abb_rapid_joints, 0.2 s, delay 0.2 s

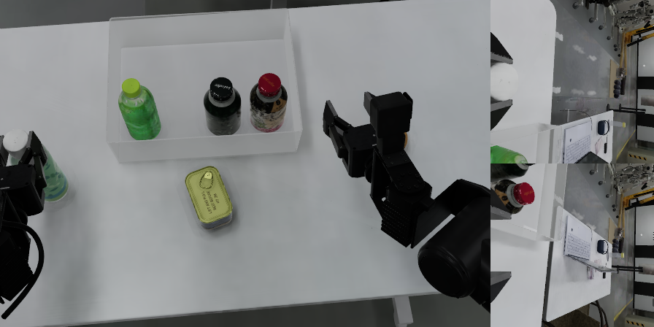R joints -24 -50 45 -103 -62 15 -28, 588 -219 194, 91 16 -37, 18 -98 0, 55. L joints -2 38 -15 -116 53 31 40, 550 278 201, 91 9 -40, 10 -100 0, 37. Camera 156 -32 992, 40 -3 -92, -6 -100 0
T_ROB_R: MoveAbsJ [-23.7,-49.6,44.6,-102.8,-61.6,15.1,-27.8], vmax, fine, tool0;
T_ROB_R: g_MoveTo 55.2;
T_ROB_L: MoveAbsJ [-2.1,38.5,-14.8,-115.5,53.3,31.0,40.4], vmax, fine, tool0;
T_ROB_L: g_MoveTo 36.9;

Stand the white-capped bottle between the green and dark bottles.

T_ROB_R: g_MoveTo 56.2;
T_ROB_L: MoveAbsJ [-2.6,38.8,-14.1,-116.6,53.6,31.4,40.9], vmax, fine, tool0;
T_ROB_L: g_MoveTo 22.1;
